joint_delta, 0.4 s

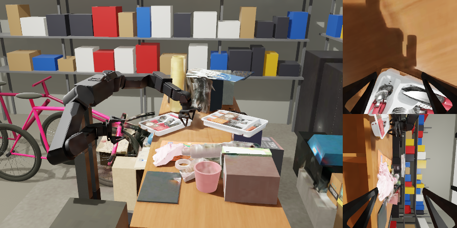R joints -39 65 110 -149 70 -10 66, 326 -132 132, 87 49 -1, 1 0 100, 99. L joints 76 -53 -87 96 85 33 -73, 595 301 35, 15 -2 -99, -17 -99 -1, 100. Torso joints 17. Base. Camera 976 -1593 794, -24 91 -34, 97 25 0

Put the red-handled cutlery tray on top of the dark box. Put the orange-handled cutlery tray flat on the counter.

L547499506500509490490499 B500500500
